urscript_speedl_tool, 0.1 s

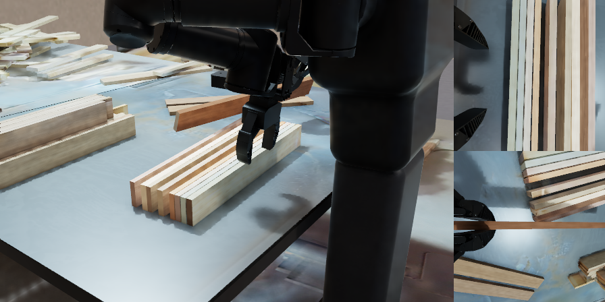R 177 403 1436, -50 86 2, -59 -36 72, 14. L 63 448 984, -9 99 5, 54 0 84, 94. Camera 533, 0 39 92, 100 0 0

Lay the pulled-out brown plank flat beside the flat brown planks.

speedl(in_tool([-0.099, 0.075, 0.013, -0.67, -0.23, 0.21]), a=5) # right
rq_move(255) # right
speedl(in_tool([0.000, 0.000, 0.000, 0.00, 0.00, 0.00]), a=5) # left
rq_move(0) # left
